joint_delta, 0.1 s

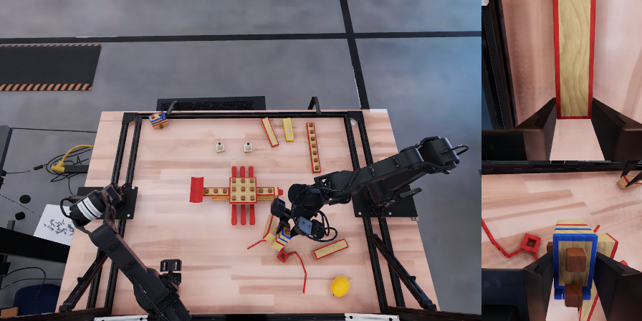R joints 12 82 46 -14 -21 -52, -135 -121 121, -48 51 -72, 40 85 34, 31. L joints -51 118 83 -55 0 127, -298 223 29, 0 0 -100, 100 4 0, 31. Camera -301 15 1024, 42 0 -91, -1 -100 0

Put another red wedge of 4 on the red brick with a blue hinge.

R501501504498504525469 L501490512481498497469
